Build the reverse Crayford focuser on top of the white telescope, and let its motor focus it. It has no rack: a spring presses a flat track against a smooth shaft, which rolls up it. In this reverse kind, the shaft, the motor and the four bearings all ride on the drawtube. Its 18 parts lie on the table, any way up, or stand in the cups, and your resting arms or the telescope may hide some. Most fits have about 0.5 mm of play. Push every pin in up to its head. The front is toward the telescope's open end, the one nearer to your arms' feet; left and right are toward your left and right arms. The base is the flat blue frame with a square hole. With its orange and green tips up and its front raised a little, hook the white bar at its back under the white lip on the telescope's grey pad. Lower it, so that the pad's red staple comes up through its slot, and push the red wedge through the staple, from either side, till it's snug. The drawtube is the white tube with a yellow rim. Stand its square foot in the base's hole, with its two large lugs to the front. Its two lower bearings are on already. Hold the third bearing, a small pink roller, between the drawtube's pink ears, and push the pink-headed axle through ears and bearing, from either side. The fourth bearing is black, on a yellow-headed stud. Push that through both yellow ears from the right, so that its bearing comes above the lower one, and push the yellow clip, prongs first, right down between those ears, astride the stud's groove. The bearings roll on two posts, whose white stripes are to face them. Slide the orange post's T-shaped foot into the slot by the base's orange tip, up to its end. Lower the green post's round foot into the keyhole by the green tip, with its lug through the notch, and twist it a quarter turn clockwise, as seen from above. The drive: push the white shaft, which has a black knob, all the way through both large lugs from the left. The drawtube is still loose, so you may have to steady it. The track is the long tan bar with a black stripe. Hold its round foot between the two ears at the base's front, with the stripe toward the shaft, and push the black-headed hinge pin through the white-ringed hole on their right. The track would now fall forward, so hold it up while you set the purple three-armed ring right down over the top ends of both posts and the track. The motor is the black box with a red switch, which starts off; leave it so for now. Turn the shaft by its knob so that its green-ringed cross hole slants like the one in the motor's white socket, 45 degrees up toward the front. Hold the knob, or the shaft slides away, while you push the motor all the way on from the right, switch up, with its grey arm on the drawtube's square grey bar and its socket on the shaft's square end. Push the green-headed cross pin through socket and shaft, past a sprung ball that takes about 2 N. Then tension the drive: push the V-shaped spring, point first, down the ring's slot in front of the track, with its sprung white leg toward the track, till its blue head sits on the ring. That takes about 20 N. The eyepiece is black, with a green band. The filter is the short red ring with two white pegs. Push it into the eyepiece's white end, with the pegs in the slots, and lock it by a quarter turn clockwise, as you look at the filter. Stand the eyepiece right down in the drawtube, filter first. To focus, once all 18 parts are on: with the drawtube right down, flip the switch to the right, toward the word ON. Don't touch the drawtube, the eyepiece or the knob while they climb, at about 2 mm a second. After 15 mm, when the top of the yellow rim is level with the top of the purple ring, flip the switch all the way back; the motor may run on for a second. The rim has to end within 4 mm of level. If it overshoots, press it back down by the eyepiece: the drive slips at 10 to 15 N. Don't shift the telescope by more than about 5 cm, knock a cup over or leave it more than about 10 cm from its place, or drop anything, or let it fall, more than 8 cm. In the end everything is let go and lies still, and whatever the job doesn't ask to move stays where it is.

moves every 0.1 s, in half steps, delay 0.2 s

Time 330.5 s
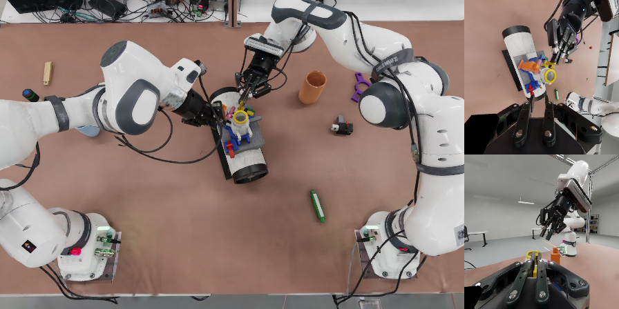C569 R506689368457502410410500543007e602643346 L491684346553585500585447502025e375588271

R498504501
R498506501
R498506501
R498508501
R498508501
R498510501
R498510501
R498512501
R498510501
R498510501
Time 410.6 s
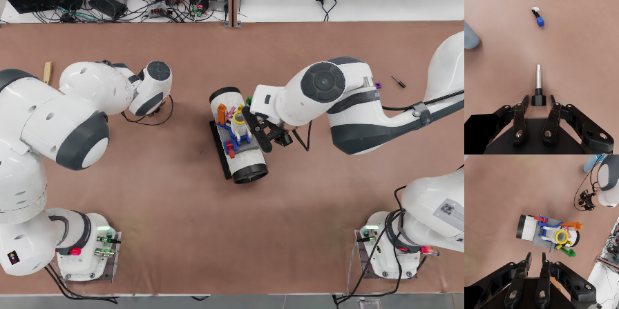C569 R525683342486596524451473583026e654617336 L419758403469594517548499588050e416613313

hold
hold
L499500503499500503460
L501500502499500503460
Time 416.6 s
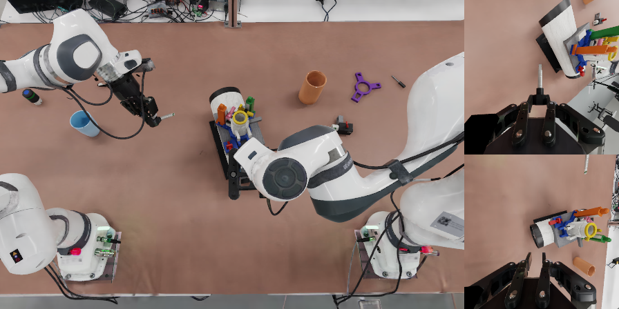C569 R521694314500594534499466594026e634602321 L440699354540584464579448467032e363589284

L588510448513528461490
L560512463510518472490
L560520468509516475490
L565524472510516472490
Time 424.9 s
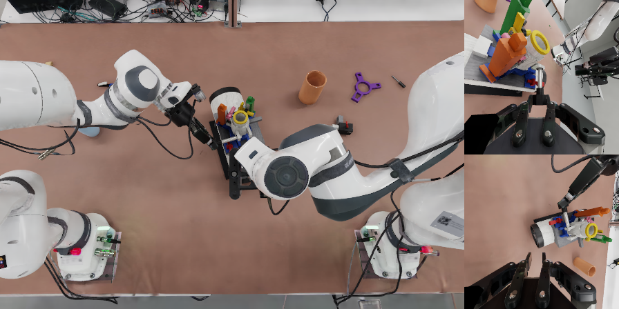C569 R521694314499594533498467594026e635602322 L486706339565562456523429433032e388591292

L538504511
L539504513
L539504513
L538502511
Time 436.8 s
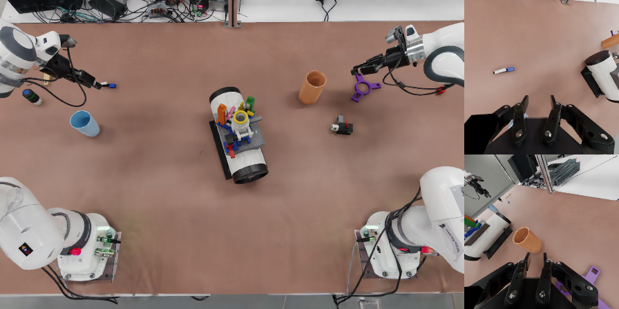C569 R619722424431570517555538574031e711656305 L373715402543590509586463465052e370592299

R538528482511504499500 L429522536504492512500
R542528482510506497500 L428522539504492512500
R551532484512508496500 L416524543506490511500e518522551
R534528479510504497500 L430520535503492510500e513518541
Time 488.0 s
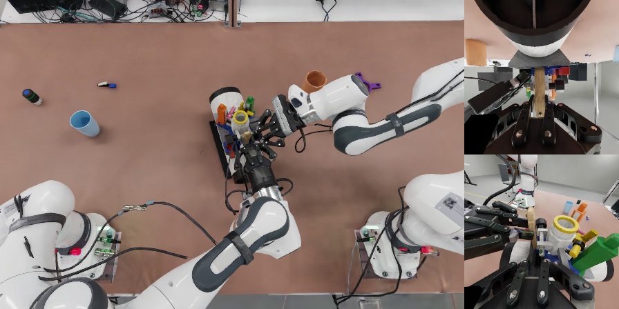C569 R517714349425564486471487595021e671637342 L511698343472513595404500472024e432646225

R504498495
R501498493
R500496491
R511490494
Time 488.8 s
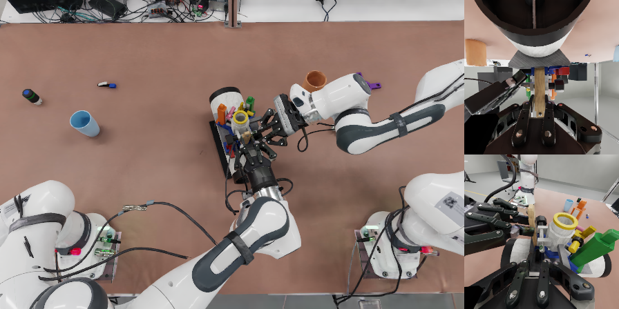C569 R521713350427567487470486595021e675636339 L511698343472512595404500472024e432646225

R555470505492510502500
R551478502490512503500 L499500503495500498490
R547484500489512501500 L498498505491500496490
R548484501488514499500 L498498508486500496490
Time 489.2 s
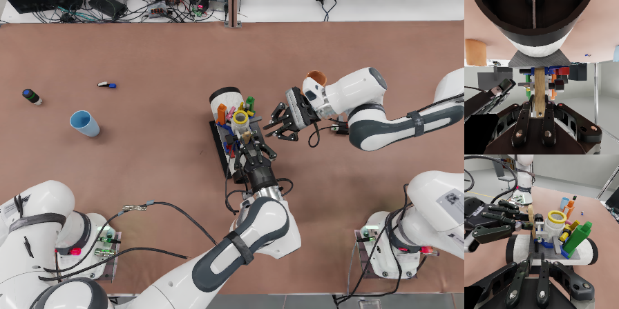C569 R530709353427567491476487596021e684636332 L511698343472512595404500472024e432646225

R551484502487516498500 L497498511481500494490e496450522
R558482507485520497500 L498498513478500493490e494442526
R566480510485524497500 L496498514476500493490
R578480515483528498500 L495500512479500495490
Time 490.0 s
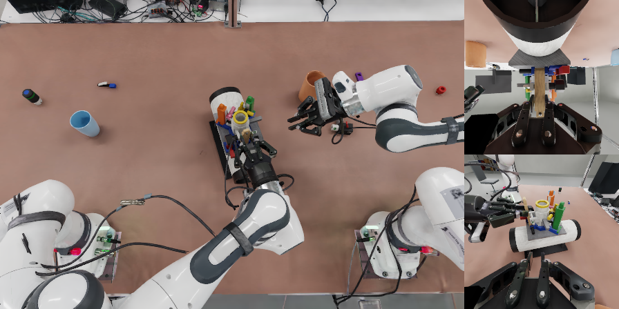C569 R549705358429570500495495600021e698634314 L510698345471519594404501470024e432641228

R578478519479532500500 L497500504490504498490
R579478524479534500500 L499500503493502499490
R579478525480534501500
R572480525482532501500e526518422
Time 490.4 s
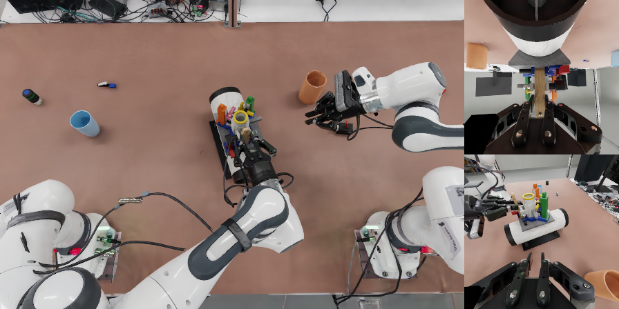C569 R565703362433574507514503599021e705633297 L510698345472523593404500471024e432639229

R573482527482534501506
R572482529480534501506
R565482529483532502506
R567484532482532501506
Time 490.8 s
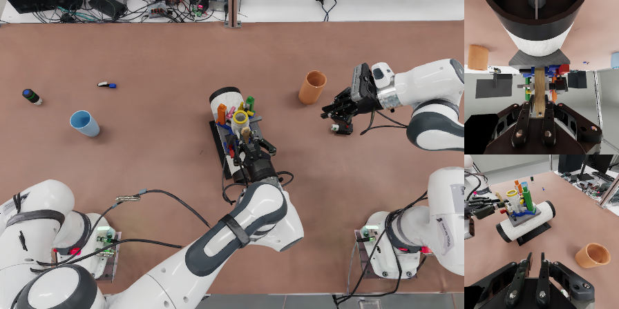C569 R576702367437577513530508595024e708634286 L510698345472525593404501471024e431637229

R570486537482534501506
R560488536482532501506
R565490545482534501507
R568494550481536499507e488480482
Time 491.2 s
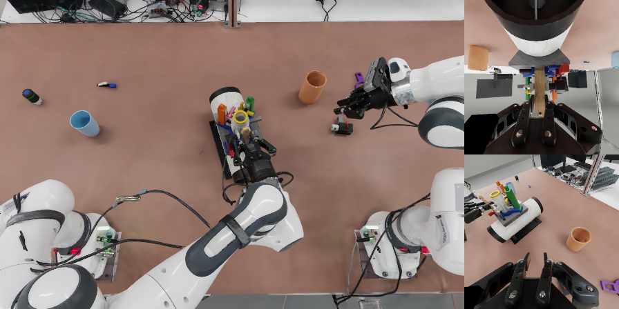C569 R588702371442579518546514588032e709634277 L510698345473525593404500472024e431637229

R560496548483532498506e486478491
R563500555484534495507
R568504559483538493506
R560508552485532492506 Le499496503
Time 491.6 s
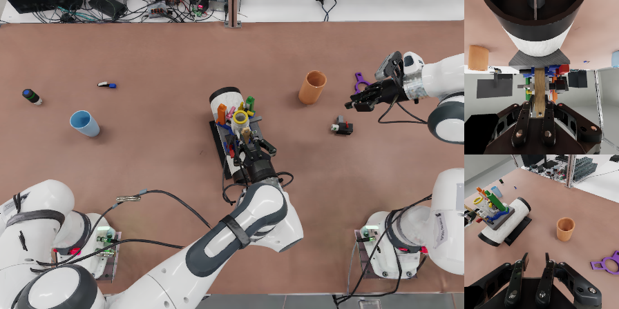C569 R598701376446581521560520578040e708633271 L510698345473525593404500472024e431637229

R565514558483536489507 Le499496503
R570520562480538488506
R559518555484532491506
R563522562483536489507
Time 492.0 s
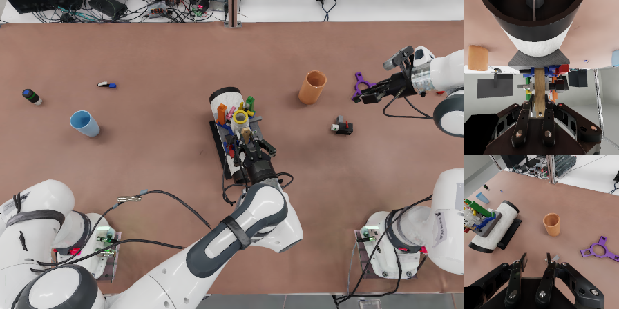C569 R607702382451584524572524565049e707631270 L510698345473524593404499472024e431637229

R565526567481540490507
R552522558484532491506
R554526566484536491506
R553528574483540489506
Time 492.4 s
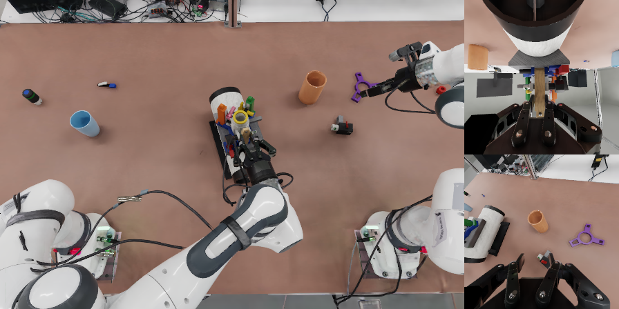C569 R617705388459588525583525549059e703624272 L510698345472523593404500472024e431637229

R538522566486532491506
R540526574485534490507
R543530581484540488507
R550538589482546487513
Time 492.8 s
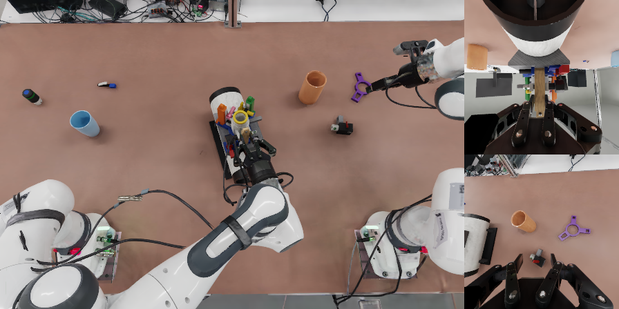C569 R625709394467591524592525530064e698618277 L510698345472523593404500471024e432637230

R553542594483550484507e412432606
R552544597483550484512
R548544599482552483506
R543544597483552482507
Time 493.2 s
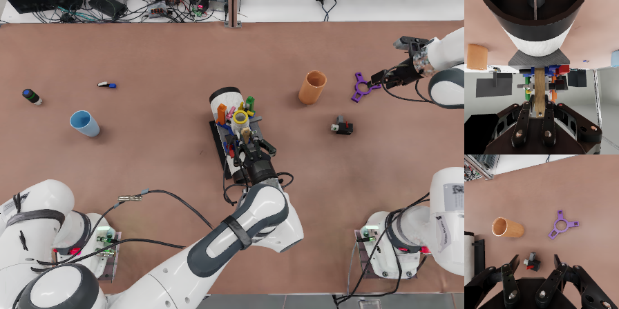C569 R632717402476595519597524506078e691612288 L510698345472523593404500471024e432637230

R541544598483552482500
R538542596485550481500
R534542593485550481500
R527540583484548483500
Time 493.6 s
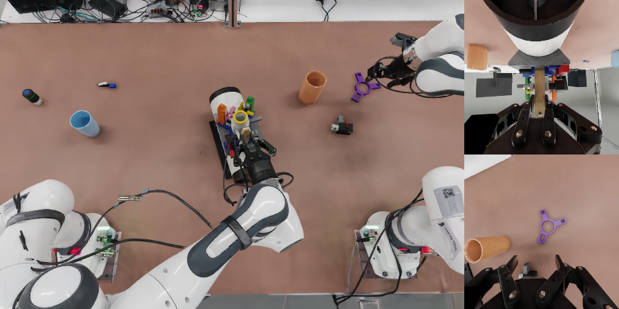C569 R637727411484598514597518482084e685610302 L510698345472523593404500471024e432637230

R520534575486542487500
R514528565490536490500
R505512552494524494500e464512551
R500512546496520497500e474514544
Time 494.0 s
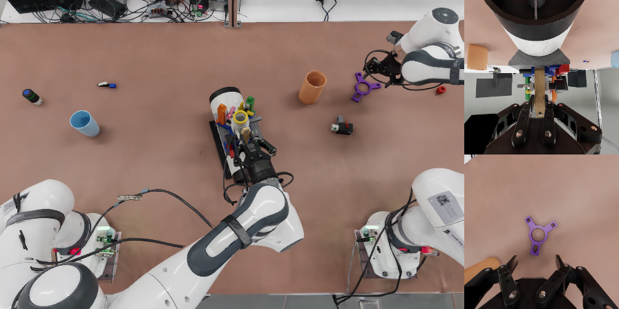C569 R642736419495600507591507458084e678612315 L510698345472524593404500471024e432637230

R495514541496516500500
R492514540496516500500
R489514540496514500500
R487512539496514502500
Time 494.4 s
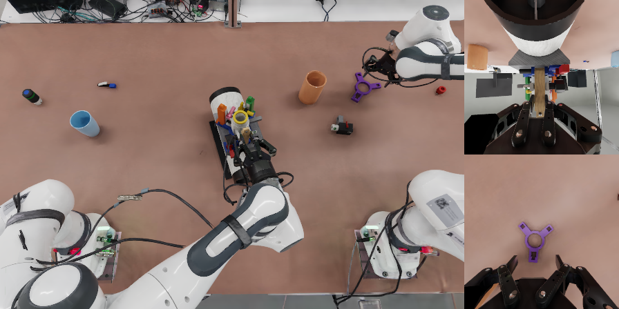C569 R644739422500600504586502449084e675614321 L510698345472524593404500471024e431637230

R486510537496512502500
R489510538498512501500
R489510538498512501500
R488504533498508501500
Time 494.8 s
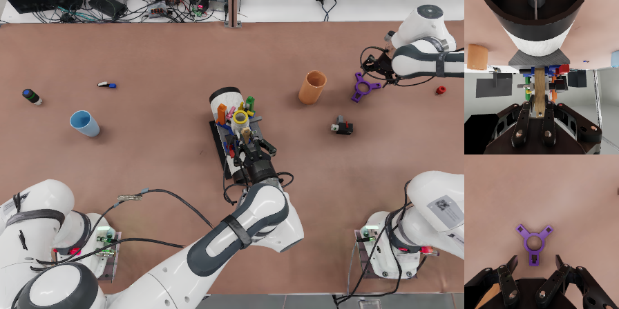C569 R644742424501600501583500444084e674616324 L510698345472524593404500471024e431637230

R487500532
R488496529
R489494526
R489492526
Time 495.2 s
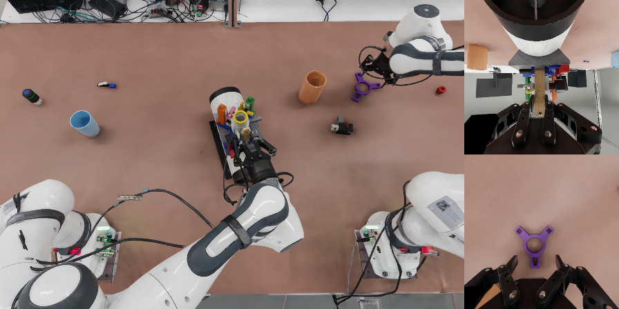C569 R644744425501600499581499441084e674618327 L510698345472524593404500471024e431637230

R488492524
R489494522
R491496514
R495498507
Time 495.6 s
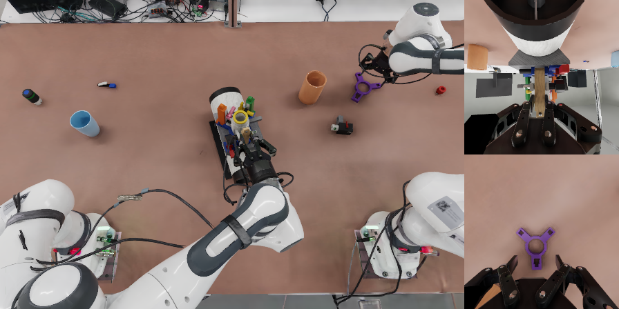C569 R643743427501600500581499441084e673618327 L510698345472524593404500471024e431637230

hold
hold
R503502496
hold
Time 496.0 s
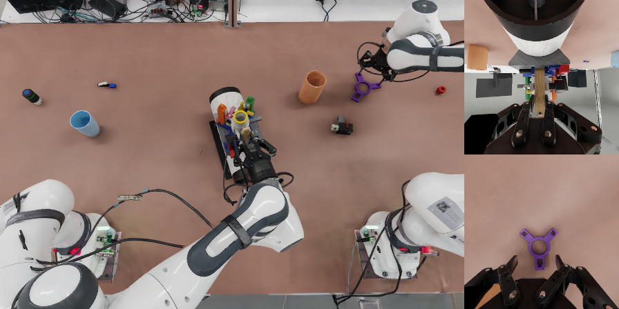C569 R642743429501600500580500440084e672619329 L510698345472524593404500471024e431637230

hold
hold
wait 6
R501526497
R499546498
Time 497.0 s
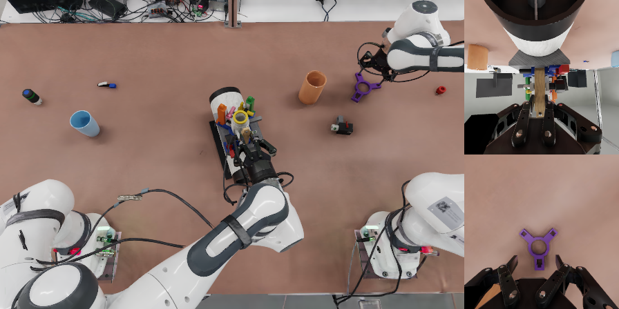C569 R643743429501600500580500440084e672619329 L510698345472524593404500471024e431637230

R499562498
R497568504
R498554508
R498544513505498497500
R500534516506500494500
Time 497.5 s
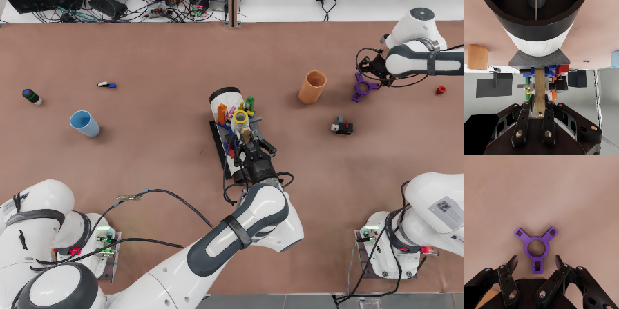C569 R643750427498600498580500440084e674622330 L510698345472524593404500471024e431637230

R502528517506500494500
R502526517505500493500
R502526517505502493500
R501520518505502493500
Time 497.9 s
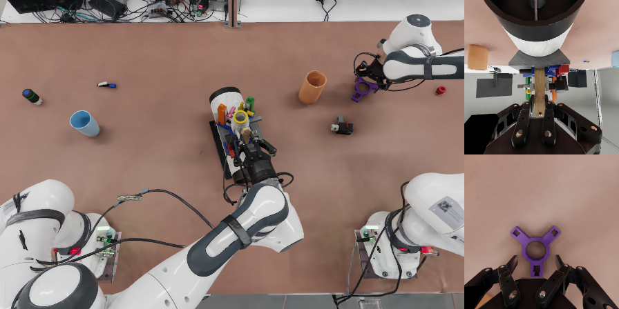C569 R642756426497600498581501441084e674625332 L510698345472524593404500472024e431637230

R501522520506502494500
R501522520506502494500
R503520519506502494500
R503516519505502493500
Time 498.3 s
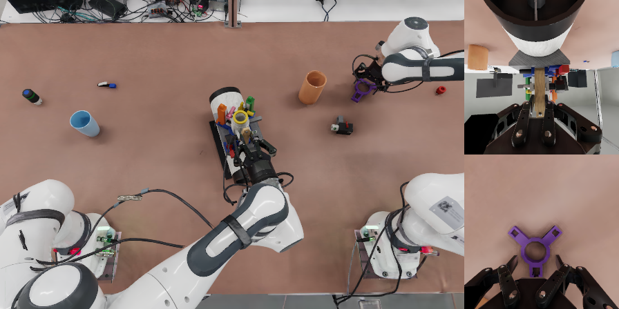C569 R642758426498600498581501441084e674626333 L510698345472524593404500472024e431637230

R501512520505504493500
R501508520505504493500
R501508518505502493500
R502508517506502494500
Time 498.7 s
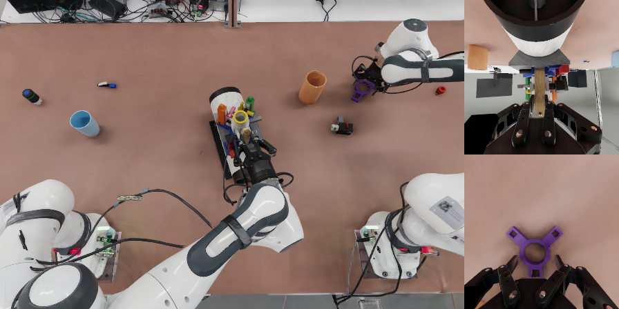C569 R642759426498600499581501441084e675627334 L510698345472524593404500472024e431637230

R500506513
R500506509
R501502506
hold
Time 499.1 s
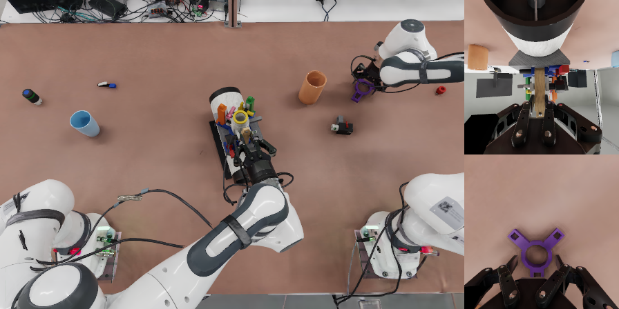C569 R642760428500600501580500441084e674627334 L510698345472524593404500472024e431637230

hold
hold
hold
hold
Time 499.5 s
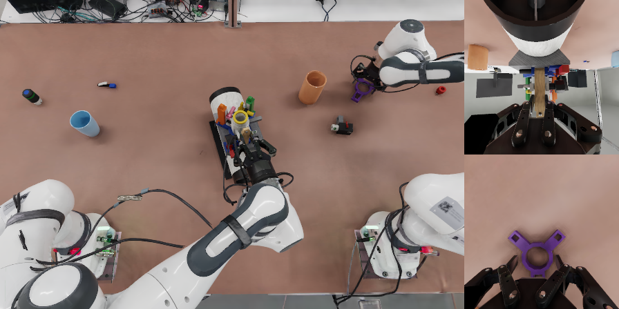C569 R643760429500600501580501440084e674628335 L510698345472524593404500472024e431637230

R501500497500500500460
R501500497500500500460
R501500497500500500460
R501500497500500500460
R501500497498500501460
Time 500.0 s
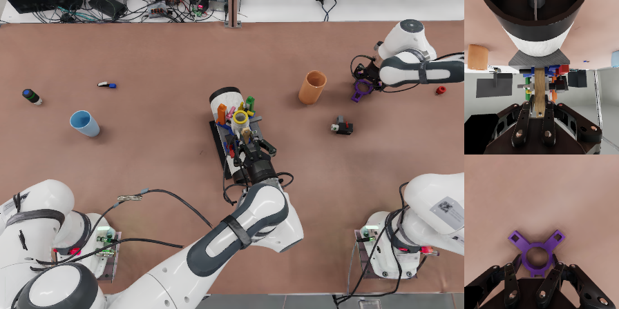C569 R643760429500600501580501440069e674628335 L510698345472524593404500472024e431637230

R501500497498500501460
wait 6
R498466496499498498490
R497434495
R485390490494488494490
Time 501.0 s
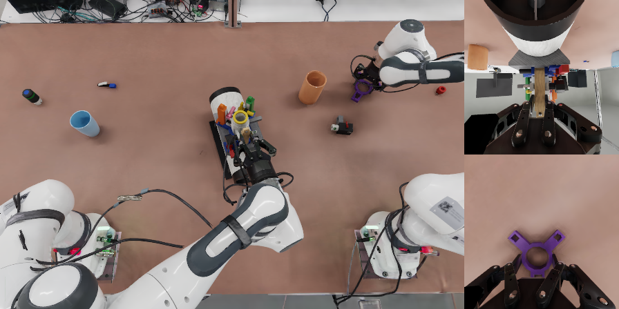C569 R643760429500600501580501440069e674627334 L510698345472524593404500471024e431637230

R478356480493480490490
R461338466491476487490
R447338456491474484490
R432352441493474483490e413392435
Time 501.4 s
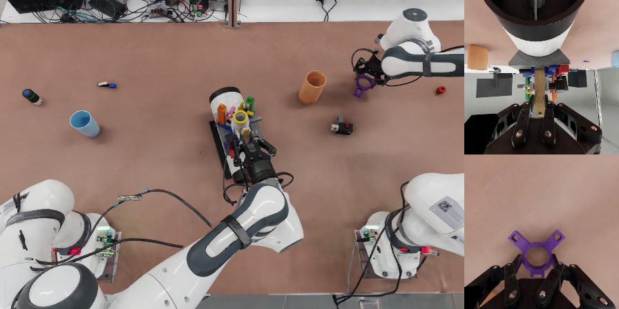C569 R639748429501600499583499444069e673623332 L510698345472524593404500471024e431637230

R424368430493474483490e407396432
R419382421496476484490
R415390421496478484490
R410398421499480485490
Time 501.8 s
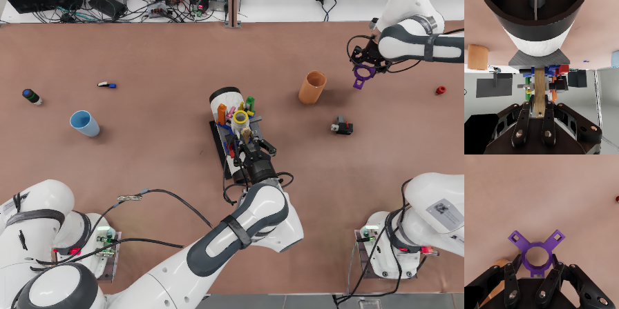C569 R627727424506600496589493455069e664611325 L510698345472524593404500471024e431637230

R407402420499480485490
R420418427500482487490
R434430436501484488490
R446442442502488490490
